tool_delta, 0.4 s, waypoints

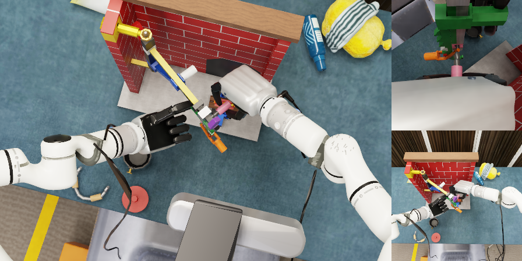R 61 1115 249, -39 87 -30, -62 -1 79, 15, tips -13 81 126, -11 121 132, -17 90 80, -35 89 75, -54 94 72. L -5 1049 244, 73 -31 61, 23 95 20, 17, tips 20 76 128, 23 117 134, 24 86 78, 40 87 71, 58 93 65. Camera 1360, 0 98 18, 100 0 0

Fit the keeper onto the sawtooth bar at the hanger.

R510502505500500499485t500500500i500501500m500500500l500500500 L500500500500500500483i500500500r500500500
